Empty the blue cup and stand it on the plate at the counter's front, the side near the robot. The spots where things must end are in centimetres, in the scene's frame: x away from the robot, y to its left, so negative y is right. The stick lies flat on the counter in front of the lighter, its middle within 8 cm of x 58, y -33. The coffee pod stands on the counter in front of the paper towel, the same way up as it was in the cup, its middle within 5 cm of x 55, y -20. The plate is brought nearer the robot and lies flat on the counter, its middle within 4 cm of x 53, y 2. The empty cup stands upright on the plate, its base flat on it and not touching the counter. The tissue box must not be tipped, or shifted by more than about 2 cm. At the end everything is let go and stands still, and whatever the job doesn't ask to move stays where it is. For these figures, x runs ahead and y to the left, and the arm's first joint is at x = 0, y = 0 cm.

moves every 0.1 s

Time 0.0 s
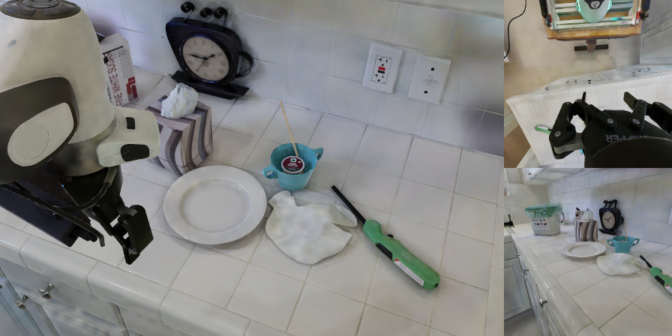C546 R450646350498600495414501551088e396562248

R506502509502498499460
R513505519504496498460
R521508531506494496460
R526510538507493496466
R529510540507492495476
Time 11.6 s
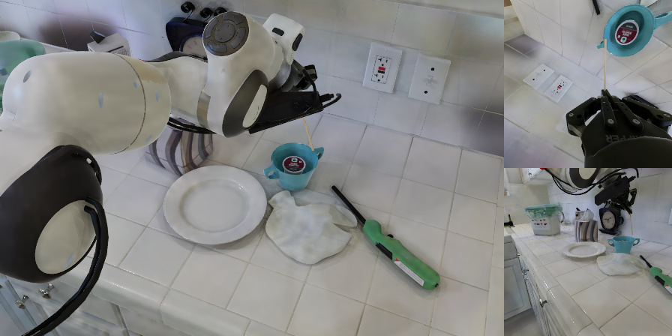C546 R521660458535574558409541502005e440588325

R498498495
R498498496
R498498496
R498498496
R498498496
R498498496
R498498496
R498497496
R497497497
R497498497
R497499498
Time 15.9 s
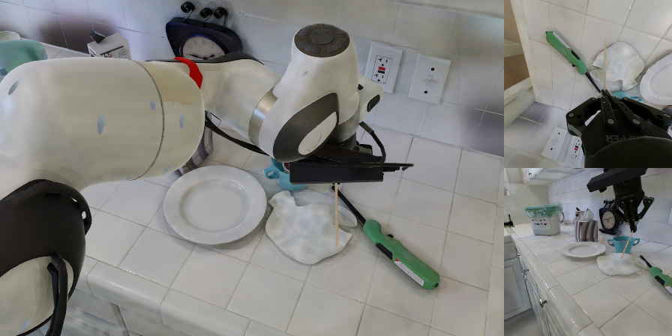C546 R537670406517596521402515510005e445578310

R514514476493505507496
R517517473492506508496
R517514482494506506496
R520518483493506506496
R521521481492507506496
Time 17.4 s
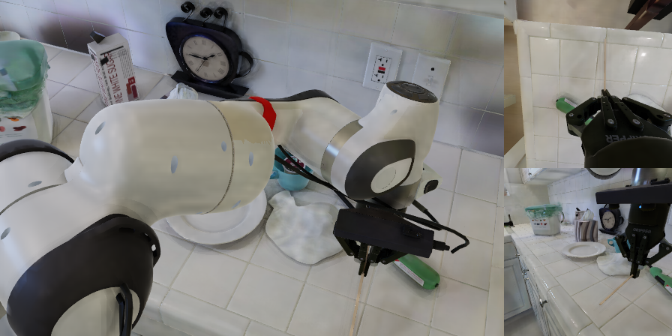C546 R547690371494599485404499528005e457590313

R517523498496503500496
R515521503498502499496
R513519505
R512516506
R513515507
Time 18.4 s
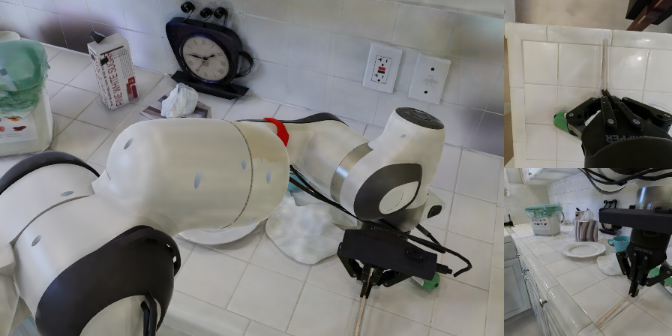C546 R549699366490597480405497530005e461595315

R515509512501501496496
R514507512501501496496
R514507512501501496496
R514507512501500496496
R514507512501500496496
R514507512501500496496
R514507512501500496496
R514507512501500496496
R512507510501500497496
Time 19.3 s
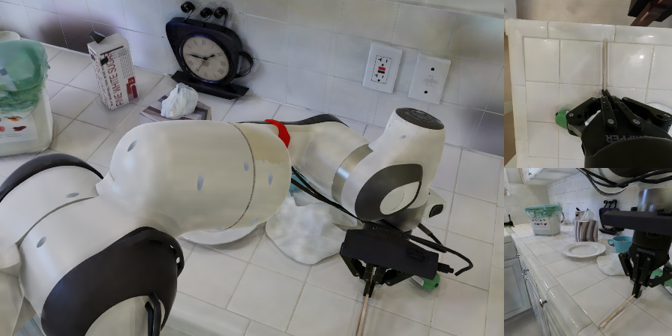C546 R551700367492598481405499530005e462596315

R508505507
R504503505
R502500503
R501499503
R501499502
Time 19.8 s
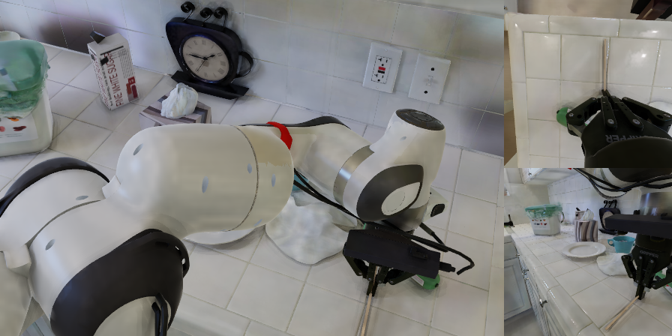C546 R552701368494598481405500530005e462598316

hold
hold
hold
hold
hold
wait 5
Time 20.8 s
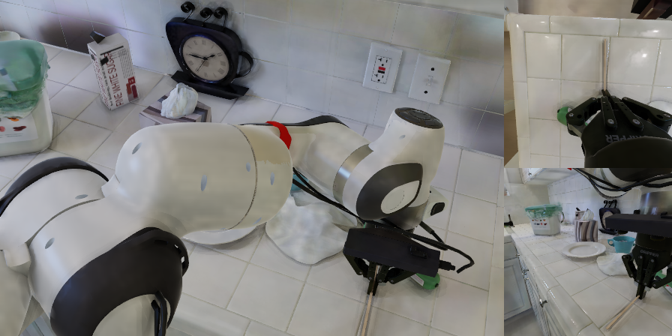C546 R553701368494598480405500530005e462598317

R499500501500501500540
R499500501500501500540
R499500501500500500540
R499499501501500500540
R498488503503501499533
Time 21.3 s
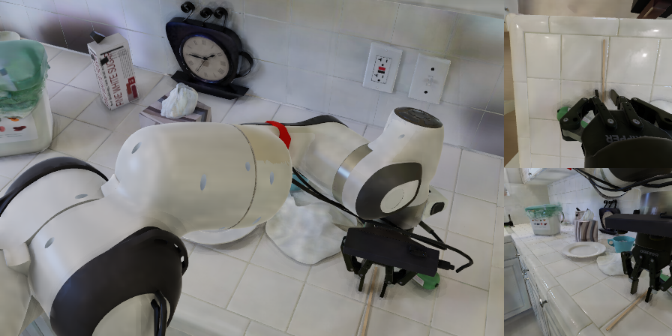C546 R553701369495598481405501531040e462598317

R498476505504503498523
R492457513509506496514
R485440521512508494500
R477445529513508494500
R468457532513507495500
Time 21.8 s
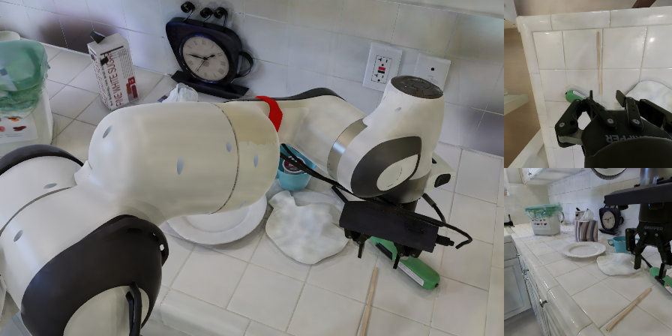C546 R554687378502600492408505538059e458592315

R464472534512507496500
R469487522508505498500
R470494522507504499500
R471496526508505498500
R469495532510505498500
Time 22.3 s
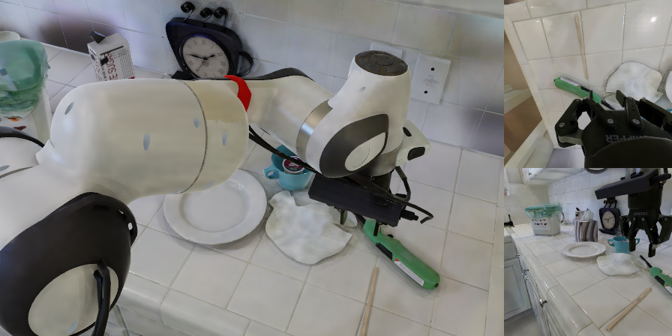C546 R547682391507600502411505545059e452586315

R472494524508504499500
R471493525508504499500
R471492527508504499500
R469492533509505498500
R473493524507503499500
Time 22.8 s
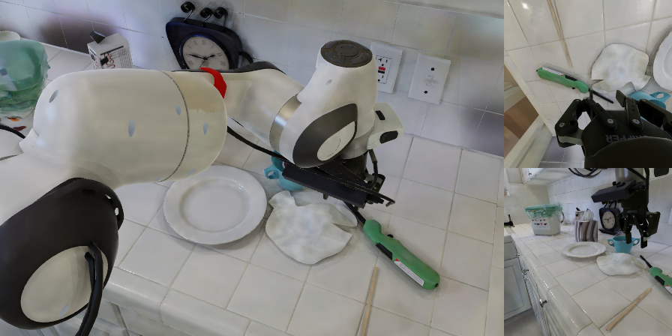C546 R541681403511599511413504550059e449585316

R472494525507503499500
R472494527507504499500
R471494532508504499500
R474495523506503500500
R474497525505502500500
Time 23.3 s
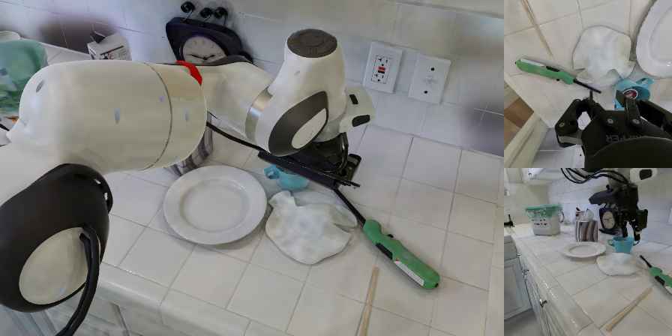C546 R533680417515597519416503554059e445585319

R475499528504502500500
R475500532504502500500
R479502527503501501500
R484503526
R489503523
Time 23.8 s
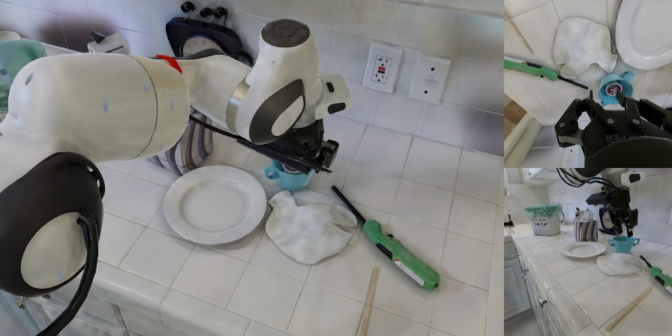C546 R525679426516596522417501556059e443586322

R491503522
R492503520
R492502517
R493502513
R494501510
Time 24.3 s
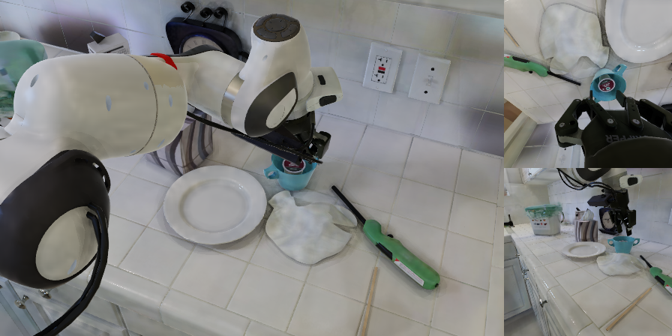C546 R522680434516596524417500556059e443589325

R494501508
R494501507
R493501507
R494501504
R495501501
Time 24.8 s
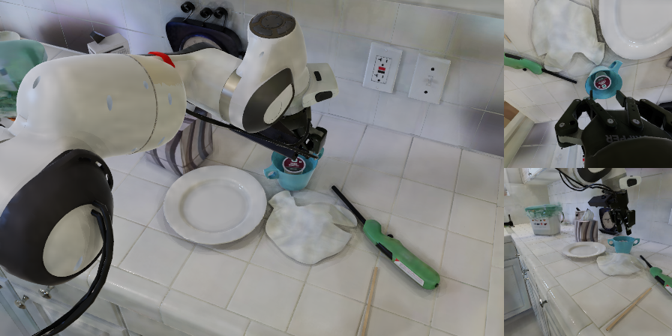C546 R521680438516596525417499556059e443591327

R497501499
R497501497
R497500497
R497500496
R497500496
R497500496
R497500496
R497500496
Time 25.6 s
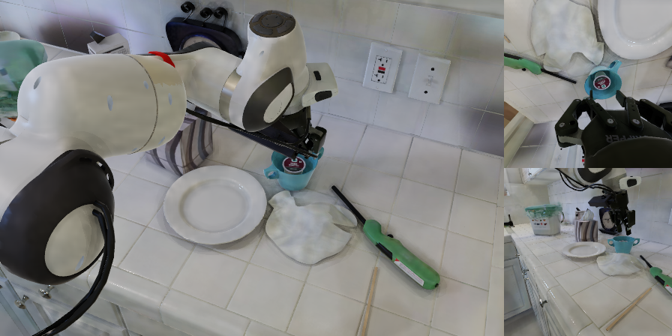C546 R520681438516596524417500556059e443591327

R498500497
R499500498
hold
hold
hold
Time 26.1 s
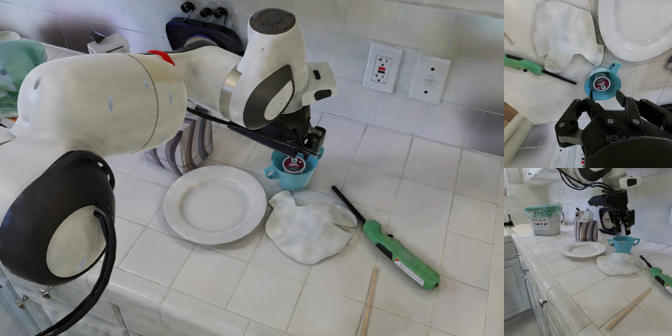C546 R520681437515596522417500556059e443591327

hold
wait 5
R500507500
R500514501
R501520501
R501521501
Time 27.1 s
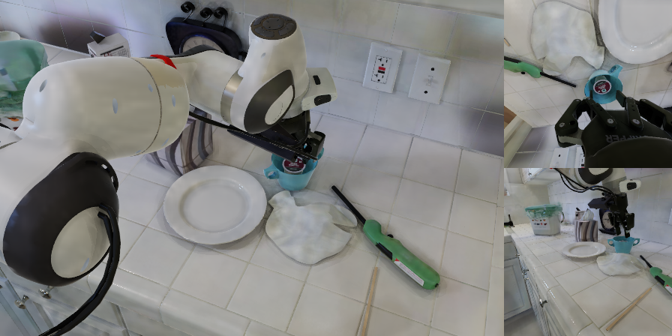C546 R520684437514597521417500556059e443592328

R502519503
R503512503
R503509504503500498500
R503508503503500498500
R502508503502500498500
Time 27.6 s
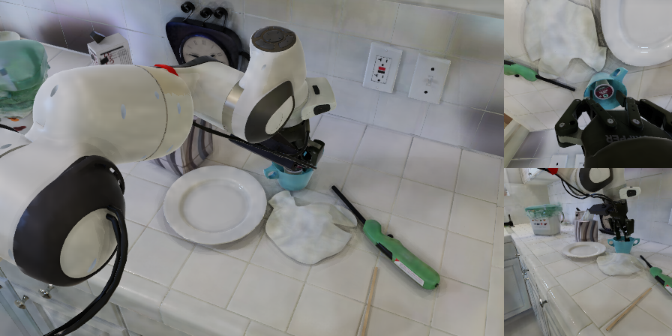C546 R520689437514597521417500556059e444595329

R502510502
R502510502
R502508502
R502506502
R501505501
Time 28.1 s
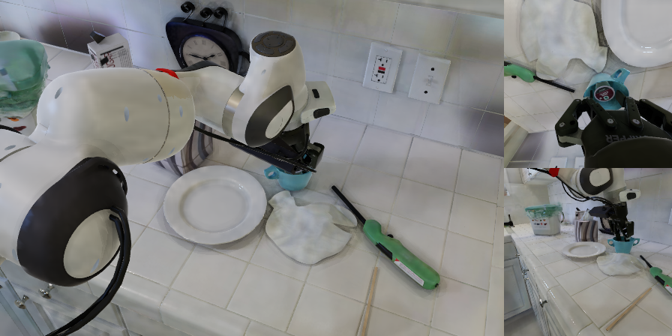C546 R520691437515597521417500556058e444595330

R501505501
R501505501
R501505501
R501505501
R501505501
R501504500
R500502499
R499501498
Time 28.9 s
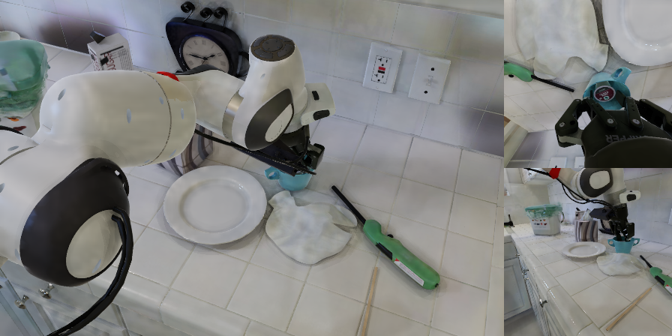C546 R521692438516596522417500556058e445596330

R499501497
R498500497
R498500497
R498500497
R498500497
R498500497
R498500497
R498500497500500501460
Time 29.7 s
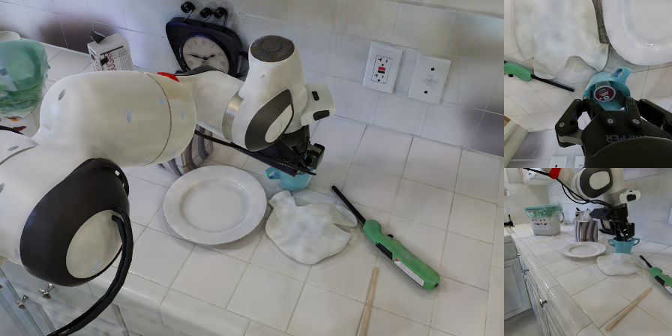C546 R521692438516596523417500556057e445596330

R498500497500500501460
R498500497500500500460
R499497498500500500460
R499497498500500500460
R499497498500500500460
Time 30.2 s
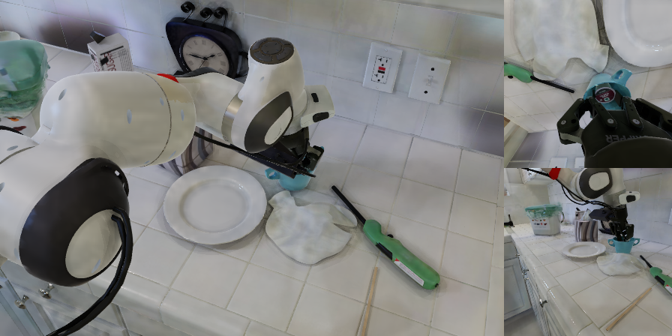C546 R521693438516596523417500556049e444595330

R499497498
R499497498
R499497499
R499497499
R498486497502500499490
R497475495503500498490
R492457489507500496490
R487441483510500493490
R482439477511500493490
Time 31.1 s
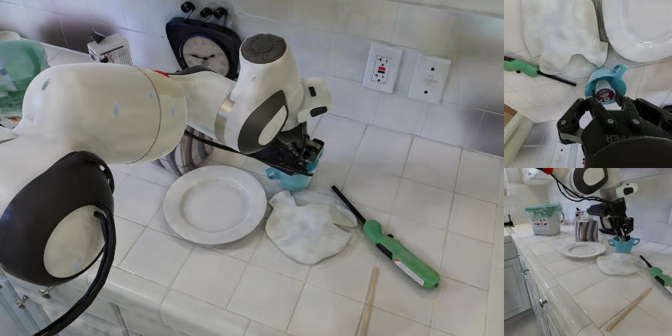C546 R521686438520594529417500556049e443590327

R478444472511500493490
R481462476507500495490
R486478481503500498490
R492489489
R498492495
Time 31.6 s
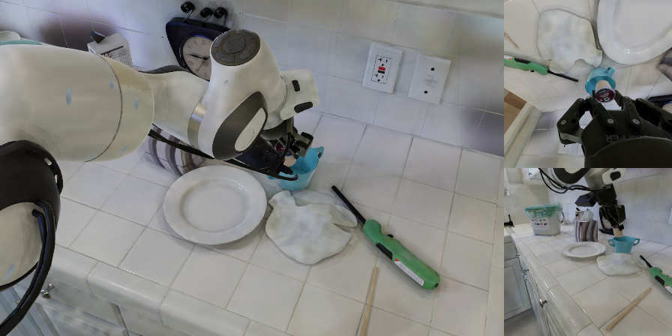C546 R516674431525590537417500556049e436578317

R501493499
R502492501
R502491501
R502490502
R502490502
R502490502
R502490502
R502490502
R502491501
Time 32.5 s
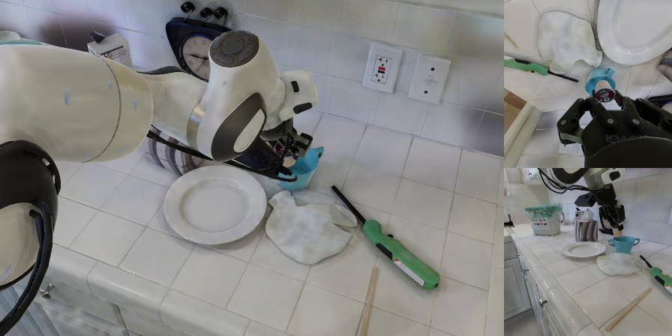C546 R515673430525589537417500556049e436577316

R502493501
R501496500
R501499500
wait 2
R501501489
R501502479498502501490
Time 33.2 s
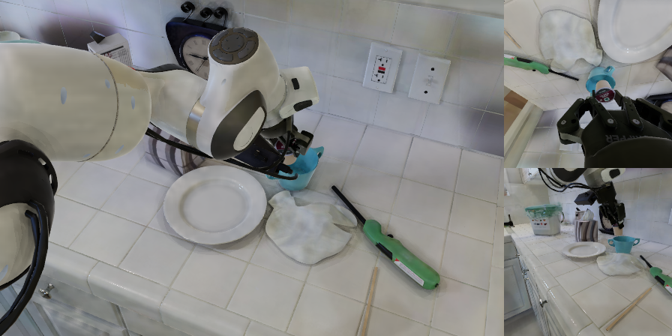C546 R516672430525589537418500557049e435576315

R500503465498504502490
R499502455497505503490
R497501452497505503490
R496500449497505504490
R495501448497505504490
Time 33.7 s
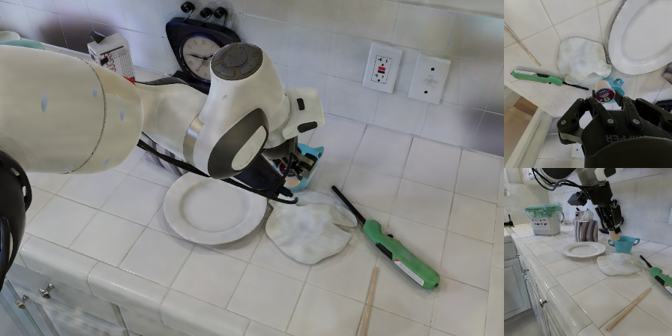C546 R517674415525591532421500561049e433572309

R495501448497505504490
R495501448497506504490
R495501448497506504490
R495501449497506504490
R495501448496505504490
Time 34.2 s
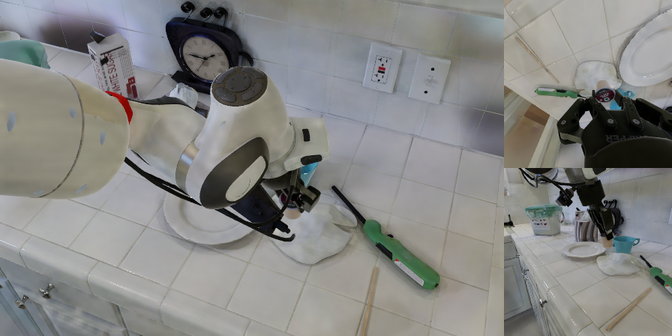C546 R517675397524593527426500567049e430567301

R495501448496505504490
R495501449496505504490
R495506450496505504490
R495511451496505504490
R495512459496505504490
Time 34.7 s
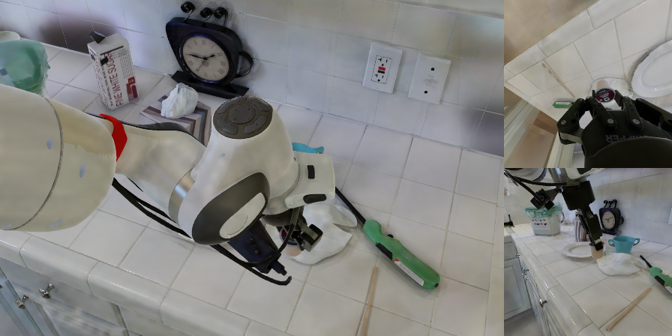C546 R517679378522595521431500572049e428563294

R496518468497504503490
R497520477498502502490
R499521483
R502516489
R504515494
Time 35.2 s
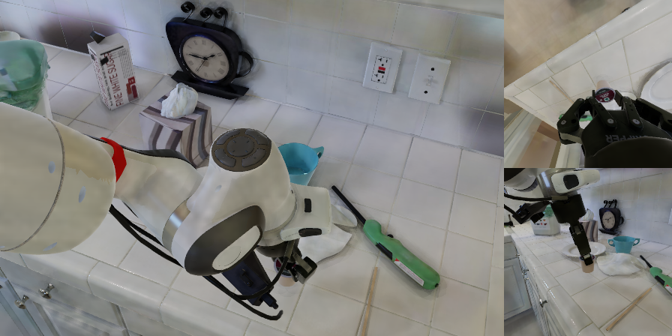C546 R515686369520596518433500574049e428563292

R506515498
R507515501
R508515502
R508514503
R509513503
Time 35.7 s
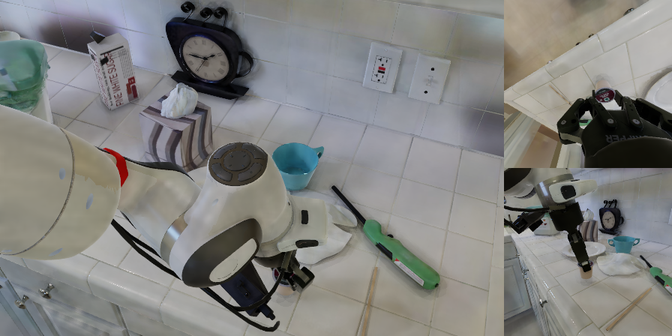C546 R514690368521596518433501575049e429564293

R508513503
R508512503
R508510504
R508507504
R508504505
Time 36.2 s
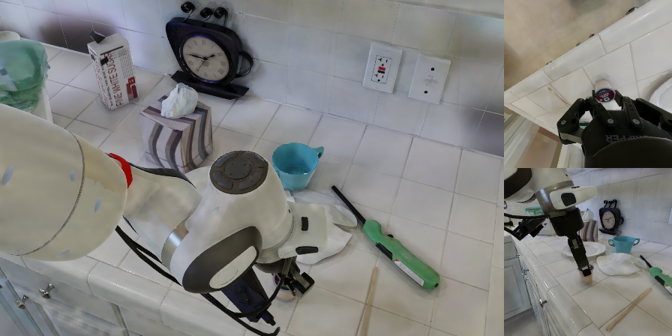C546 R515693367521596517433501575049e430564295

R507503505
R507503505
R507503505
R507503505
R507503505
R507503505
R507502505
R506502505
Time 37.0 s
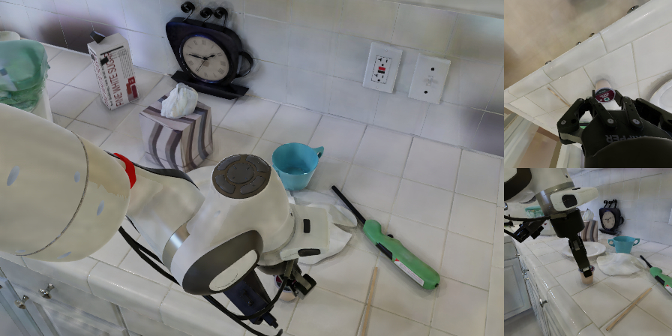C546 R515694368520596518433500574049e430565295

R505500505
R504500504
R503499504
R503499504
R503499504
R503499504
R504499504
R503499503
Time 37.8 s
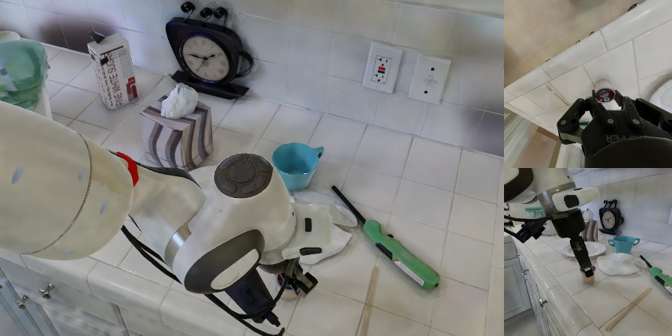C546 R516694368521596519433500574049e431565296

R502500502
hold
hold
hold
R501500500500501500521
R501499500500501500521
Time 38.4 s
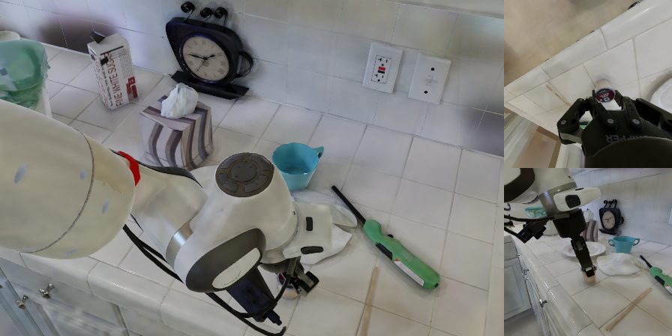C546 R516694369521596519433500574049e431565296

R500499500500501500521
R500499500500501500513
hold
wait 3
R499488500500500501500
R499478501501498502500
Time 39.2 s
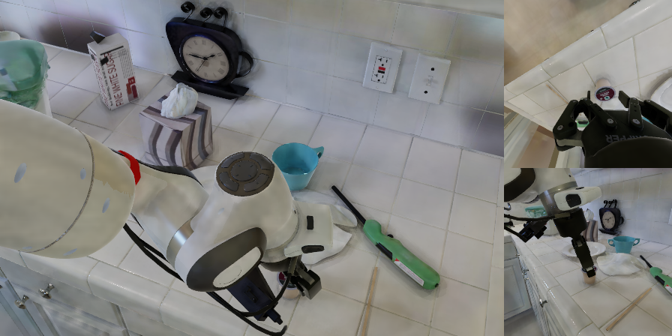C546 R517693369521596519433500574069e431565296

R501461510503495505500
R501447517504492508500
R502454528504491508500
R504468537504491507500
R504485541504492506500
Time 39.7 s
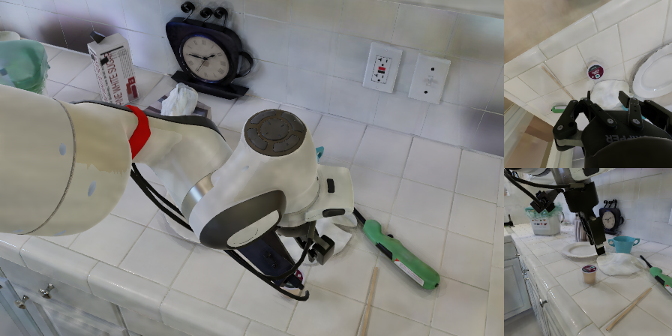C546 R519678379513596526428491569069e430564295

R506498544503492506500
R510506546502492506500
R513508547502492506500
R515507548503492506471
R515506549503492505471
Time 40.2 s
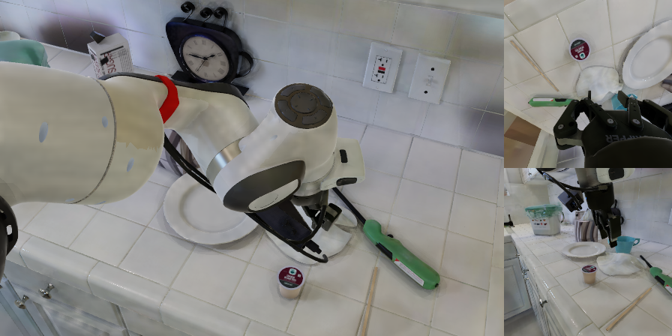C546 R521679395506595531424484563061e436570303

R515504549503493505474
R515504549503493505485
R514504550503493505495
R514504547503494504500
R511503535502495504500
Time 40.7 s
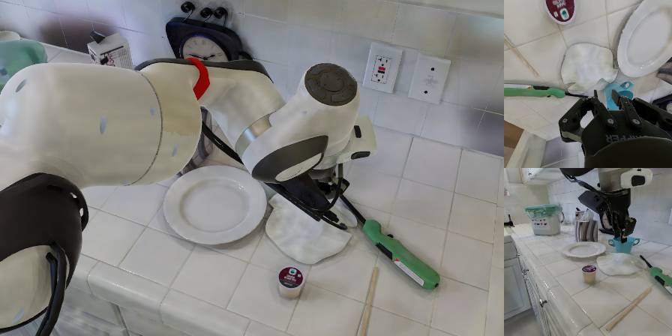C546 R525680411500594535421479558041e444578311

R510503530501496503500
R508502526500497502500
R507500524500497502500
R505500521
R504501518
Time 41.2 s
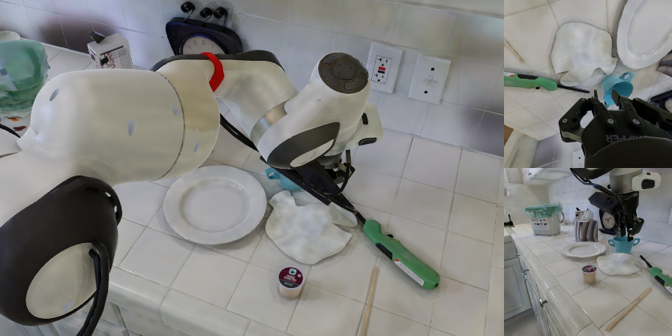C546 R528680421498593536420477555041e448585317

R503501515
R502501513
R502501511
R501501511
R501500510
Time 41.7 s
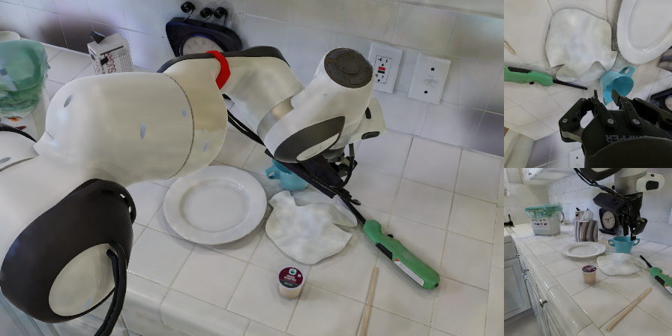C546 R530681426497593537419476554041e450589319

R500500507
R499500504
R498500501
R498500500
hold
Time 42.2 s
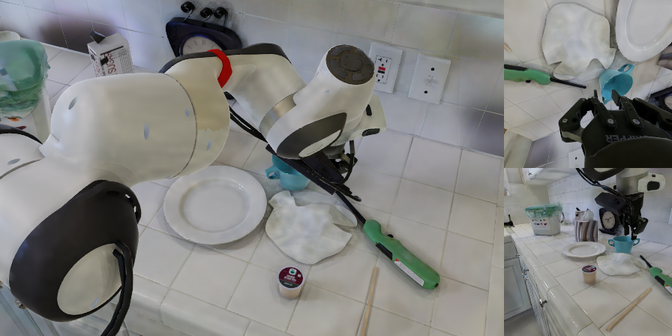C546 R530681427496593537420475554041e451590320

hold
R499501498
R499501498
R499501498
R500501498
R500501498
R500500498
R500500498
R500506500
R501513502
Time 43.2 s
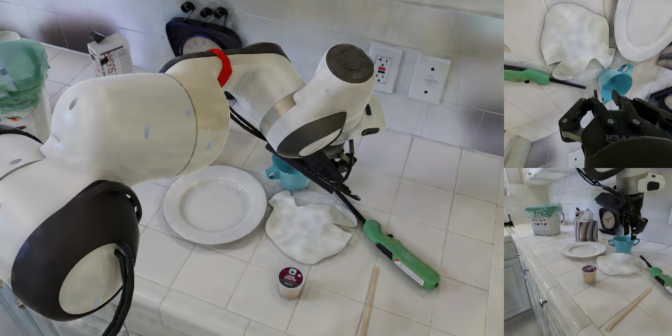C546 R529681428496593537420475554041e451591321

R501518504
R502520506
R503518507
R503512506
R504508506
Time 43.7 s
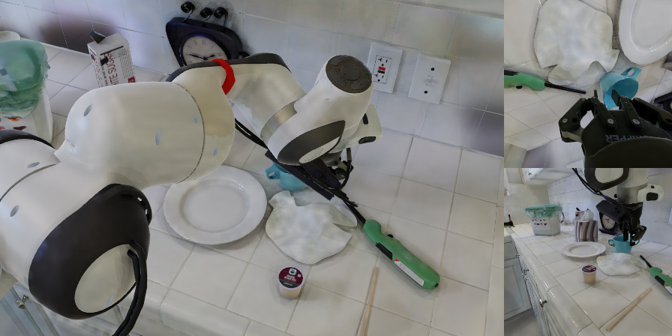C546 R529688429494593535420475554041e452594323

R504507506
R504507506
R504508506
R504509506
R504508506
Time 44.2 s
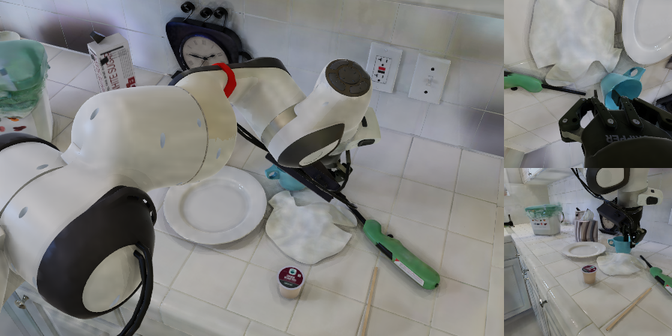C546 R529690430494594535420475554041e453596324

R504505505
R504502504
R504500503
R504500503
R503500502
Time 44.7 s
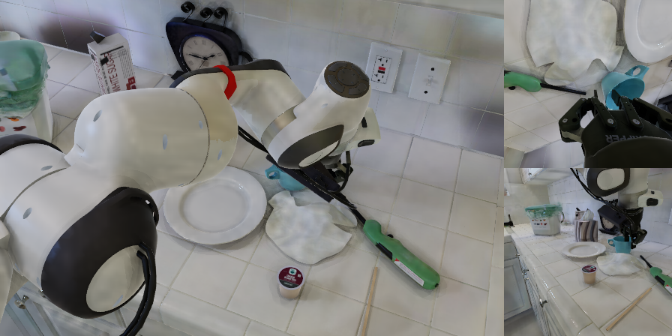C546 R529691431495593535420475554041e453597325

hold
hold
hold
hold
hold
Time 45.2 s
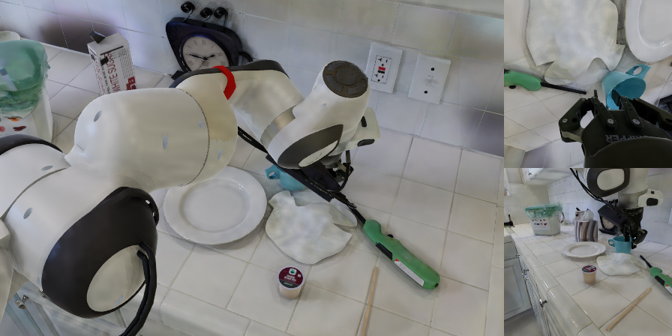C546 R530691431496593535420476554041e453597325

R499501500500500500460
R499500500500500500460
R499500499500500500463
R500500499500500500473
R500500499500500500483
